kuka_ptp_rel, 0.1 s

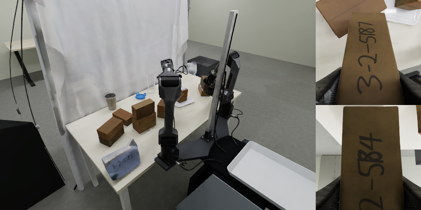R joints -5 90 -20 -79 61 -29, 167 -496 123, 0 -85 -52, 100 0 -1, 54. L joints -43 92 -82 -14 67 -35, 235 7 260, 6 -36 -93, -10 -93 35, 54. Camera -414 759 815, 60 -57 -56, -69 -73 0

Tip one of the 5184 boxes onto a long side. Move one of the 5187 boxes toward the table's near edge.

R: PTP_REL {A1 0.00, A2 0.40, A3 -0.15, A4 0.04, A5 0.07, A6 0.28}
R: GRIP(41.5)
L: PTP_REL {A1 -0.47, A2 1.77, A3 0.32, A4 -2.52, A5 0.12, A6 -7.56}
L: GRIP(41.4)
